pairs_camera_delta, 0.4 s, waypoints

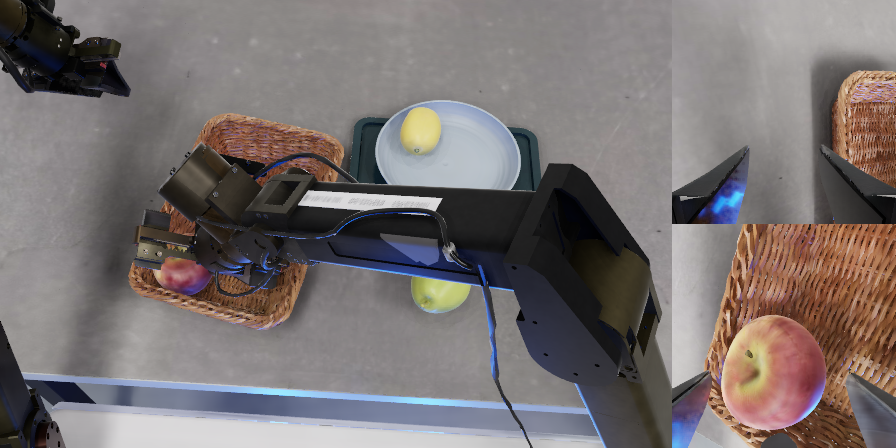R -165 43 741, -49 20 85, 86 21 46, 84. L -285 -166 794, 40 29 87, 90 4 -43, 43. Camera 720, 0 -54 -84

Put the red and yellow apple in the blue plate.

R: position x=-10 y=+5 z=+17 rotation rx=+0.1 ry=-0.2 rz=+0.0 grip=+1 | L: position x=+0 y=+0 z=+0 rotation rx=-0.1 ry=+0.0 rz=+0.0 grip=-1
